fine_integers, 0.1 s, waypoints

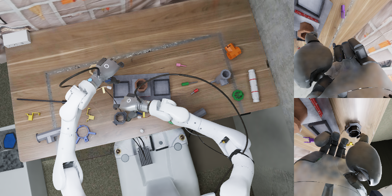R 445 112 99, -17 27 -95, -86 -51 0, 68, tips -59 -121 241, -58 -205 240, -11 -127 172, 11 -127 167, 23 -134 139. L 626 92 204, 11 -4 -99, 90 -41 12, 62, tips -80 130 220, -80 205 221, -32 148 127, -13 151 125, 2 166 111. Camera 290 20 1384, 16 -3 -99, -21 -98 0
44528,11232,9937,-25688,14559,4225,6789,-5875,-12090,24083,-5824,-20460,23997,-1075,-12721,17246,1071,-12661,16669,2283,-13390,13941,62637,9172,20415,25574,16490,1140,6172,-7991,12954,22037,-8034,20509,22136,-3200,14792,12738,-1308,15072,12533,192,16578,11125

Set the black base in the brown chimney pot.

43952,12376,9537,-26370,14323,3438,6699,-5876,-12089,24083,-5827,-20468,23996,-1075,-12721,17246,1071,-12661,16669,2283,-13390,13941,62651,9260,20515,25560,16489,1170,6303,-7961,13015,22043,-7996,20418,22148,-3200,14792,12738,-1308,15074,12531,192,16578,11125
